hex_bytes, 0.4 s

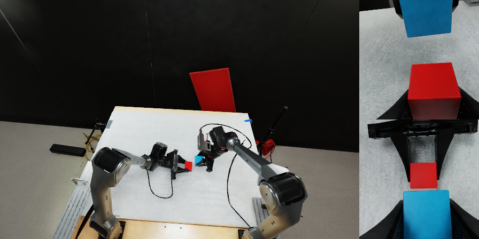R 115 794 417, -55 83 1, 5 2 100, 37. L 57 866 420, 93 36 -5, -6 2 -100, 37. Camera 880, 2 76 65, 100 -3 0

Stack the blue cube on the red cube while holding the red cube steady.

9137BE9887FB7FC813BF8800800800800800800C04
